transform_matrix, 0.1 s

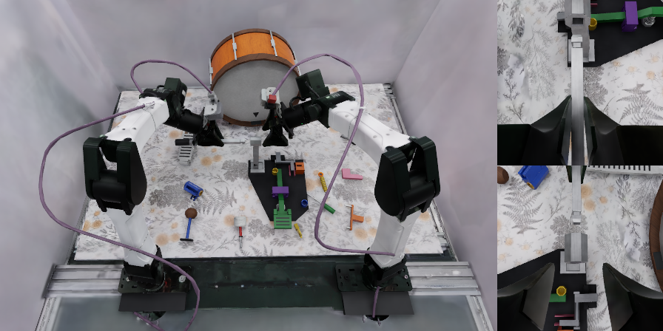R 380 -13 181, 3 87 -49, 100 -3 3, 52. L 379 121 153, -2 -86 -51, -100 1 1, 12. Camera -126 23 853, 51 2 -86, 0 -100 -2
right matrix: -0.010 0.999 0.035 0.380 0.490 -0.025 0.871 -0.013 0.872 0.026 -0.489 0.181; gripper: 0.052
left matrix: 0.004 -1.000 -0.019 0.379 -0.509 0.014 -0.861 0.121 0.861 0.013 -0.509 0.153; gripper: 0.012

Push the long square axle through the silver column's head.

right matrix: 0.002 1.000 0.020 0.378 0.504 -0.018 0.864 -0.004 0.864 0.008 -0.504 0.166
left gripper: 0.000
